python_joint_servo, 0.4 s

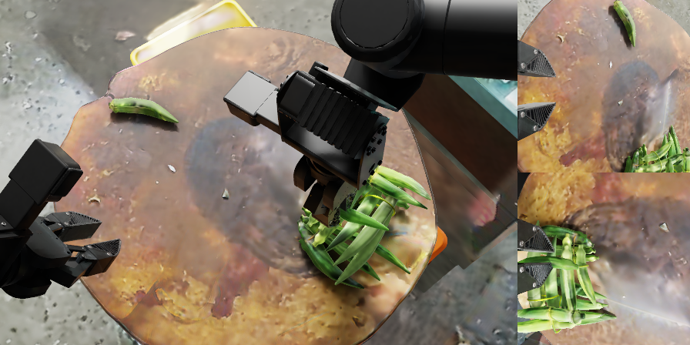R joints -96 -33 109 -92 -151 67 -59, 383 -143 246, -4 -12 -99, 63 -77 6, 14. L joints -63 67 -66 -128 82 64 7, 394 152 272, 29 -41 -87, -82 -57 -1, 32. Camera 148 11 957, 39 -9 -92, -21 -98 0
right.servo_j([-1.673, -0.578, 1.896, -1.598, -2.643, 1.168, -1.030])
right.gripper.move(0.014)
left.servo_j([-1.093, 1.166, -1.145, -2.239, 1.431, 1.120, 0.117])
left.gripper.move(0.032)

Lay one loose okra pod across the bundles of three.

right.servo_j([-1.644, -0.617, 1.861, -1.568, -2.541, 1.211, -0.967])
right.gripper.move(0.008)
left.gripper.move(0.033)
